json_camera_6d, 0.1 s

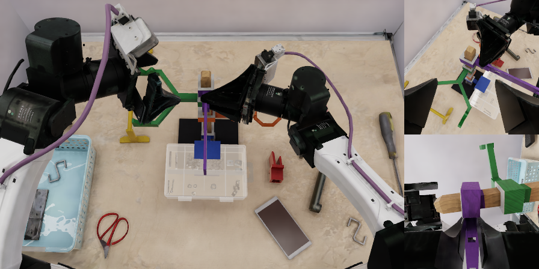R 16 -71 742, -94 -29 20, 4 49 87, 16. L -70 -101 657, 82 -29 49, 49 80 -35, 88. Camera 983, -2 -40 -92
{"right": {"position": [0.016, -0.071, 0.742], "rotation": [0.349, -0.823, 0.448, 0.038, 0.490, 0.871], "gripper": 0.016}, "left": {"position": [-0.070, -0.101, 0.657], "rotation": [0.288, -0.528, -0.799, 0.492, 0.797, -0.349], "gripper": 0.088}}

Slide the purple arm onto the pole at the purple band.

{"right": {"position": [0.016, -0.071, 0.742], "rotation": [0.349, -0.848, 0.398, 0.030, 0.435, 0.900], "gripper": 0.000}, "left": {"position": [-0.070, -0.101, 0.657], "rotation": [0.288, -0.527, -0.800, 0.492, 0.798, -0.348], "gripper": 0.089}}
